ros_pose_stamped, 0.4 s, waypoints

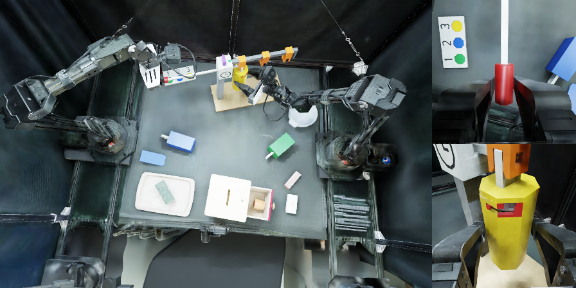R 255 -38 158, 48 87 -13, 88 -48 2, 52. L 177 244 235, 7 -24 -97, -96 -29 0, 18. Camera -275 21 1054, 27 2 -96, 7 -100 0
right_pose: {position: {x: 0.2553, y: -0.0379, z: 0.1583}, orientation: {x: -0.644, y: -0.389, z: -0.571, w: 0.330}}
right_gripper: {position: 0.0520}
left_pose: {position: {x: 0.1766, y: 0.2439, z: 0.2354}, orientation: {x: 0.795, y: -0.593, z: 0.102, w: 0.076}}
left_gripper: {position: 0.0176}

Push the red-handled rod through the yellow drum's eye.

right_pose: {position: {x: 0.2546, y: -0.0366, z: 0.1601}, orientation: {x: -0.640, y: -0.388, z: -0.573, w: 0.333}}
right_gripper: {position: 0.0112}
left_pose: {position: {x: 0.1803, y: 0.2337, z: 0.2372}, orientation: {x: 0.794, y: -0.593, z: 0.108, w: 0.078}}
left_gripper: {position: 0.0000}
